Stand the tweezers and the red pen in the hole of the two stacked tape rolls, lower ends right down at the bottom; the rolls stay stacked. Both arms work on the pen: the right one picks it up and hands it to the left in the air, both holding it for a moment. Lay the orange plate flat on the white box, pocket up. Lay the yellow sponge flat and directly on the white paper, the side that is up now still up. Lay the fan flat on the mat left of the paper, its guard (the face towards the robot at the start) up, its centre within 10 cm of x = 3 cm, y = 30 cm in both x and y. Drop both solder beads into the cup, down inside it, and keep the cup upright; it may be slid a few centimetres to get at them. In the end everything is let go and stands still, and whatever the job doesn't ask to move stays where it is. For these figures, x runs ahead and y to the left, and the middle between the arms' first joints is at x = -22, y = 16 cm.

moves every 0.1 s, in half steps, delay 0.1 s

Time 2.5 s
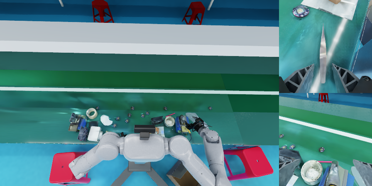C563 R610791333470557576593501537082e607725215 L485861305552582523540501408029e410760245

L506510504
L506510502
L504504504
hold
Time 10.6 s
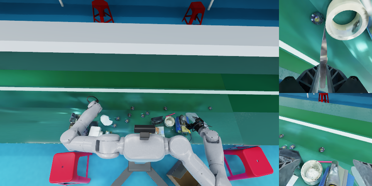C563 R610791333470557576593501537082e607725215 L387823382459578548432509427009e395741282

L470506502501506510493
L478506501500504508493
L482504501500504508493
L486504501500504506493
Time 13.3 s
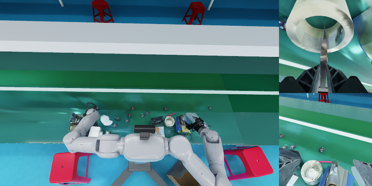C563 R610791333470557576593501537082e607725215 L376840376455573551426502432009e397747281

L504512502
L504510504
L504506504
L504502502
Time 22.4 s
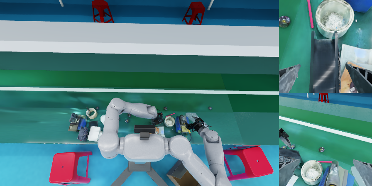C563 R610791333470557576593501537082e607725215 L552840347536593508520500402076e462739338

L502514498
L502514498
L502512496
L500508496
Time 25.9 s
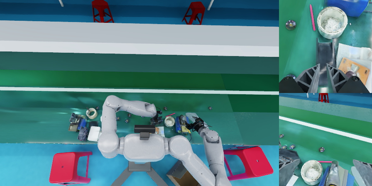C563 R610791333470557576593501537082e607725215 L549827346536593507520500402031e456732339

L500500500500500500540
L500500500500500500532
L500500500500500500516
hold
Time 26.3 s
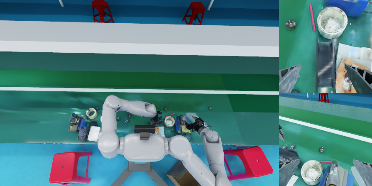C563 R610791333470557576593501537082e607725215 L549827346536593507520500402075e456732339

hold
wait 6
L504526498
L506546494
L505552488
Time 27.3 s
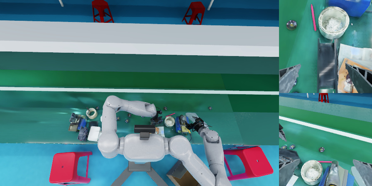C563 R610791333470557576593501537082e607725215 L549831347536593508520500402075e457733339

L503530490
L502526494
L504528498
L502528496
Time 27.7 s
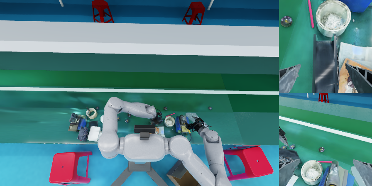C563 R610791333470557576593501537082e607725215 L550837346536593507520500402075e459737338

L504522496
L504518496
L502516496
L502514496
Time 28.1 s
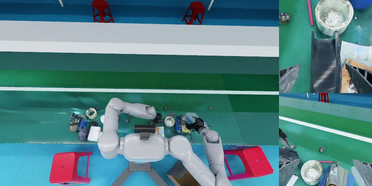C563 R610791333470557576593501537082e607725215 L550840346536593507520500402075e460739338

L502514496
L504514496
L502512496
L502508496
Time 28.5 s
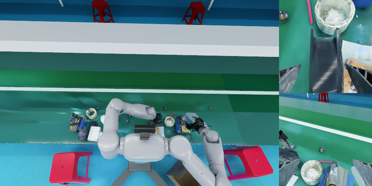C563 R610791333470557576593501537082e607725215 L550842346536593507520500402075e461740337

L502504496
L502502496
L502502496
L502502496
L502502496
hold
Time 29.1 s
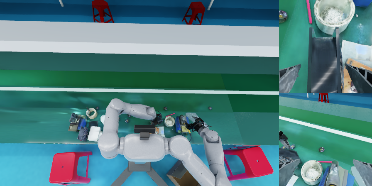C563 R610791333470557576593501537082e607725215 L550843346536593507520500402075e461740337

hold
hold
hold
L500500500500500500460
L500500500500500500460
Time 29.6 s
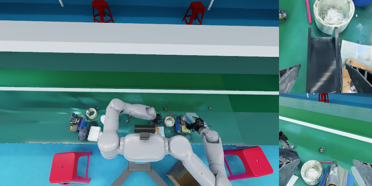C563 R610791333470557576593501537082e607725215 L550843346536593507520500402061e461740337

L500500500500500500460
L500500500500500500460
L500500502502500500461
L500500502502500500461
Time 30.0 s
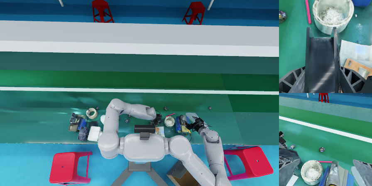C563 R610791333470557576593501537082e607725215 L550843345536593507520500402040e461740337

L500500502500500500461
hold
hold
L496470502
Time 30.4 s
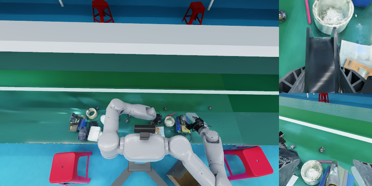C563 R610791333470557576593501537082e607725215 L550843345536593507519500402040e460739337

L490440503
L488414505
L486406507
L492440504
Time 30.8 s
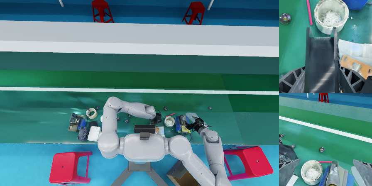C563 R610791333470557576593501537082e607725215 L547830344535593507519500402040e456734339

L500474506
L502494502
L502494502
L502494502
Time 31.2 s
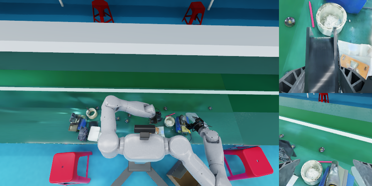C563 R610791333470557576593501537082e607725215 L546827345536593507519500402040e454731339

L502494502
L502496502
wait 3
L504500492496498496490e496504498
L511506471485494489490e486518495
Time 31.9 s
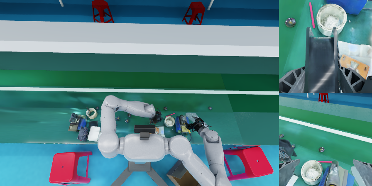C563 R610791333470557576593501537082e607725215 L547827345537593507520499402040e452733339

L519514443469486480490e473540487
L526516419454478470490e461560476
L533510408444470461490e450572465
L533500408438464455490e441582451
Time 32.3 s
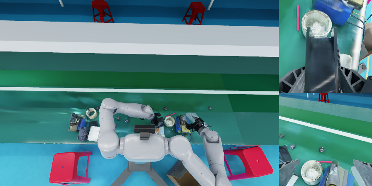C563 R610791333470557576593501537082e607725215 L553828331557582488530466411040e445742334

L528490420435456451490e433586435
L517482443433446449490e426586420
L494482470435438449490e423578406
L466490498442432453490e420566392
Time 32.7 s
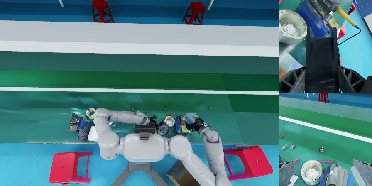C563 R610791333470557576593501537082e607725215 L557823321588546486534420451040e431757319

L433508515450426459490e422552384
L399526525458424468490e424534380
L367544523467426478490e428516380
L345552514475428487490e434498385
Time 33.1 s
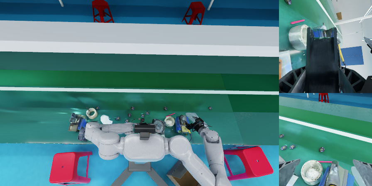C563 R610791333470557576593501537082e607725215 L538826329593523528526404494040e416764297

L332558499482434497490e441482395
L331554481488442505490e447472409
L338546470493450510490e456466422
L356534461497462514490e463464438
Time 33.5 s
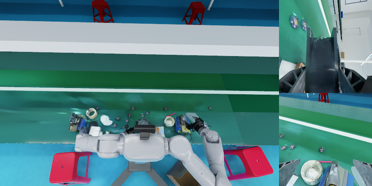C563 R610791333470557576593501537082e607725215 L503837330572528564526404513040e406761279

L384522462499472514490e472466453
L416514468499482510490e480474469
L455506478500490506490e489484483
L485500487e496494492
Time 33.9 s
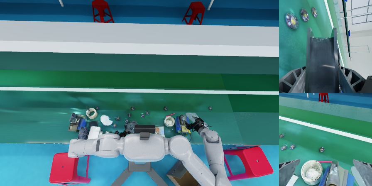C563 R610791333470557576593501537082e607725215 L484840325558534574532407517040e401755272

L502496492
L504496496
L504496496
L504498494
L504498494
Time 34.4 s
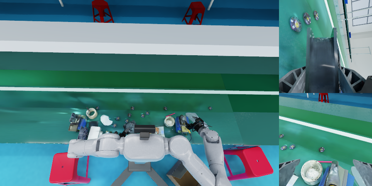C563 R610791333470557576593501537082e607725215 L483840324558534574532407517040e401755271

L504498496
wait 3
L502518498
L500532498
L500536498
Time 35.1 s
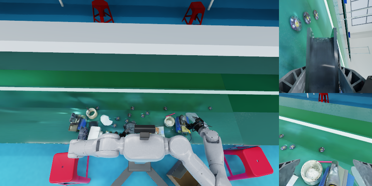C563 R610791333470557576593501537082e607725215 L484843324558533574532407517040e402756271

L500522500
L502518502
L502518502
L500518502
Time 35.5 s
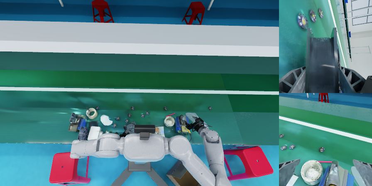C563 R610791333470557576593501537082e607725215 L484847324558534574532407517040e404760271

L500514504
L500512504
L500512502
L500512502
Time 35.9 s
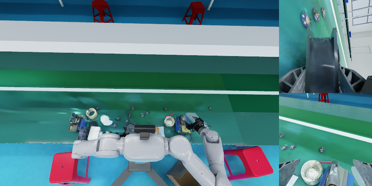C563 R610791333470557576593501537082e607725215 L484849324558533574532407517040e405761271

L500512502
L500508504
L500504504
hold
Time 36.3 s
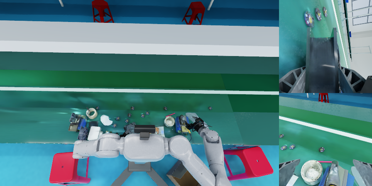C563 R610791333470557576593501537082e607725215 L484851324558534574532407517040e406762271

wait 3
L486508493494500508529
L471514485489500519529
L459520478487500523525
L461516478489500523506
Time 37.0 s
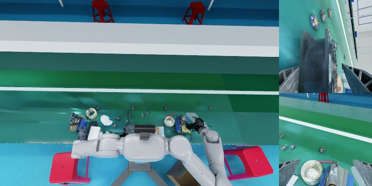C563 R610791333470557576593501537082e607725215 L480853322554543572540411523068e403759271

L463504472491502516500
L464488466495502510500
L472460469496500506500
L481438473
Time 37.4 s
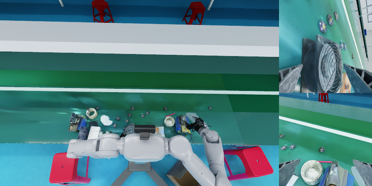C563 R610791333470557576593501537082e607725215 L474850317551550570547416525068e399751271

L487418485
L491410490
L494446494
L494486494
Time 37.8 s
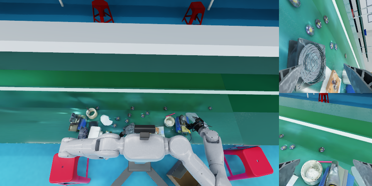C563 R610791333470557576593501537082e607725215 L473834316551550570547415525068e394740271

L494506496
L494506496
L494506496
L494506496
L494504496
L496502498
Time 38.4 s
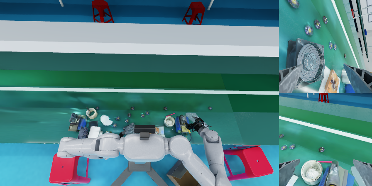C563 R610791333470557576593501537082e607725215 L473834315551550570548416526068e393739271

hold
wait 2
L508500500500502498500e502504502
L532500502502508494500e506516504
L570500504501514486500e512534509
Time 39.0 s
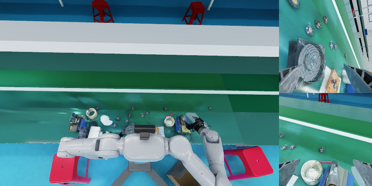C563 R610791333470557576593501537082e607725215 L475834315553550569547416525068e394741272

L606496507503522480500e521552519
L638488505505532476500e530562531
L662478500507542474500e538570544
L680468491511552473500e551574559
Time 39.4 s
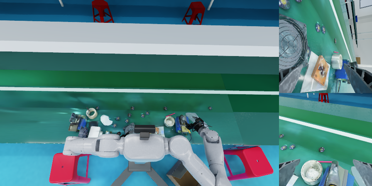C563 R610791333470557576593501537082e607725215 L501833315574539555538408514068e400751278

L689460478515560475500e564572575
L688458462519570479500e577564590
L677460445525578487500e588550606
L655470432532584496500e598532617
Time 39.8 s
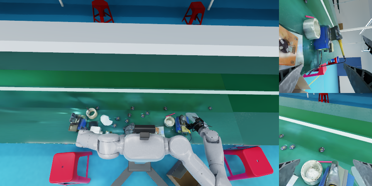C563 R610791333470557576593501537082e607725215 L538826306596523515525404486068e414762295

L626486423538588504500e608510623
L593508431547588514500e617488624
L557534449555586523500e622466618
L525554477562582531500e624446608
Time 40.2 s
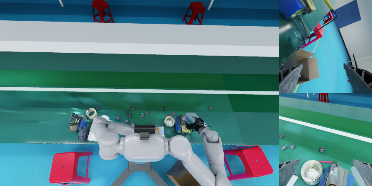C563 R610791333470557576593501537082e607725215 L557829290585537463512417445068e436761317

L497566512566578537500e623430592
L479568551570570538500e620418576
L469560590572560538500e611414558
L464546614570552538500e602414541
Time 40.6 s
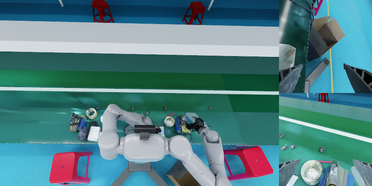C563 R610791333470557576593501537082e607725215 L552843299546578457493455411068e459748333

L468526626566544535500e591420525
L474510625560536531500e579430514
L482496611549528526500e562442505
L488490585537520518500e546456502
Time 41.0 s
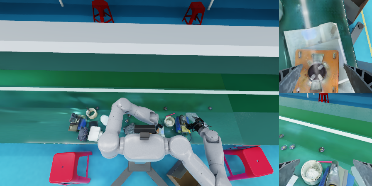C563 R610791333470557576593501537082e607725215 L546847324518597487475492404068e474734338

L495492550522510509500e526474499
L499496518510504503500e512490499
hold
L502500494
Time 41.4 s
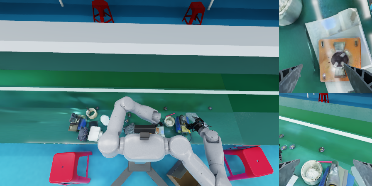C563 R610791333470557576593501537082e607725215 L545846331514599496471501404068e478730338

L502500496
L502500496
hold
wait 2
L494524500498498500474
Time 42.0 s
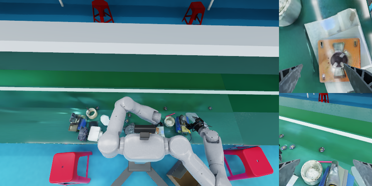C563 R610791333470557576593501537082e607725215 L545846330514599496471501404068e479731337

L490542501500496500474
L490546499500494500485
L496526496
L498522500
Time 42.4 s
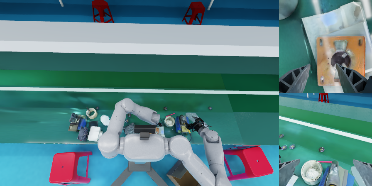C563 R610791333470557576593501537082e607725215 L543853330513599496474500404043e479735336

L500524502
L500524498
L500520498
L500516498
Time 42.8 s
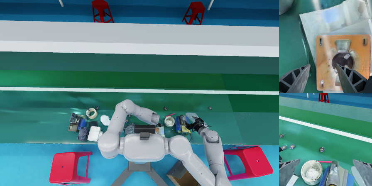C563 R610791333470557576593501537082e607725215 L543857331514599496474500403043e480738335

L500514500
L500512498
L500512500e494520494
L500512500e492520494
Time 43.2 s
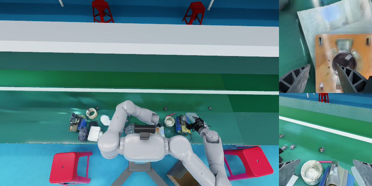C563 R610791333470557576593501537082e607725215 L543859331513599497473501404043e480740335

L500510498
L500504500
hold
hold
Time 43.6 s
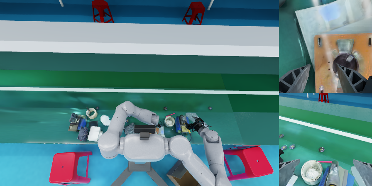C563 R610791333470557576593501537082e607725215 L543860330514599496473500404042e479742334

hold
L500500500500500500460
L500500500500500500460
L500500502500500500472
L500500502500500500472
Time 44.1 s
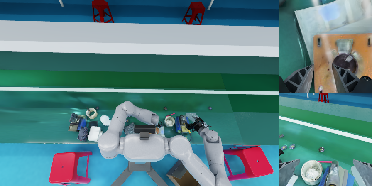C563 R610791333470557576593501537082e607725215 L543861330513599496473500404029e479741334

L500500502500500500472
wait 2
L502466500
L502430500
L504410504
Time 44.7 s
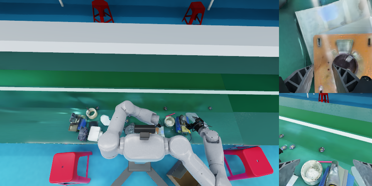C563 R610791333470557576593501537082e607725215 L543854330513599496473500404029e478738336

L502410504
L502446502
L502482502
hold
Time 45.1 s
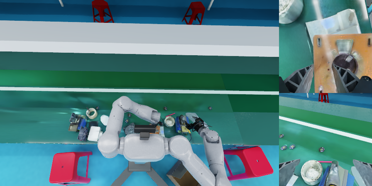C563 R610791333470557576593501537082e607725215 L543843330514599496473500404029e474730339

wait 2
L494498504e494498502
L483500519502498500490e482496503
L470500540502496498490e466494506
L453500558504494496490e448492509
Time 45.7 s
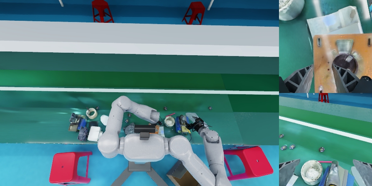C563 R610791333470557576593501537082e607725215 L540843334514599497474501403029e470730339

L432500574504492496490e432488507
L412500583504490496490e418486504
L396496589506490496490e406484499
L378492588506490496490e395480491
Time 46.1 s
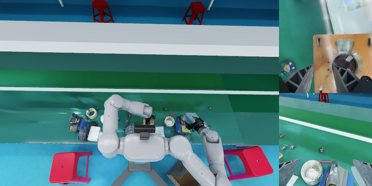C563 R610791333470557576593501537082e607725215 L525843350518598501479505402029e455727339

L362488583506490496490e387478482
L344486576506492498490e380476470
L333484563506492498490e378476458
L324482545504492498490e379476444
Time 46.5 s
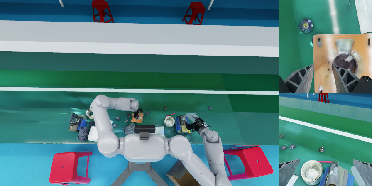C563 R610791333470557576593501537082e607725215 L495840365521598506484510402029e432723334

L317480523502492500490e382478430
L316478505502492502490e388480418
L319480485e395484405
L326482465500496502490e407486397
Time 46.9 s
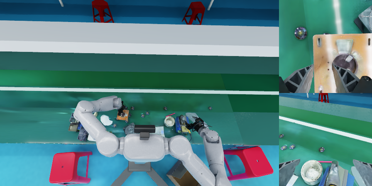C563 R610791333470557576593501537082e607725215 L458836367521598508486511402029e410719318

L333486446498496504490e418490390
L348488430496496504490e432494387
L364490419494496502490e446498387
L379494412494496502490e458502388
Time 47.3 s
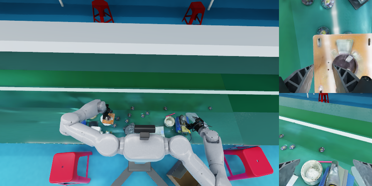C563 R610791333470557576593501537082e607725215 L426834354517598506486508401029e396718297

L395498411494496504490e468506393
L413500410492496502490e479508403
L432500417494498502490e488508415
L444504425494498502490e494506426
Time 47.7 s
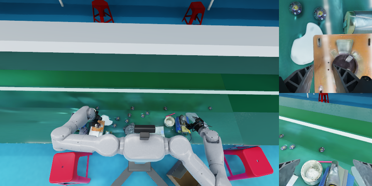C563 R610791333470557576593501537082e607725215 L407833336514599502487504401029e390719277

L461504434494498500490e497506442
L474502453e500508456
L487500477498500500490e501506474
L495500490e500504492
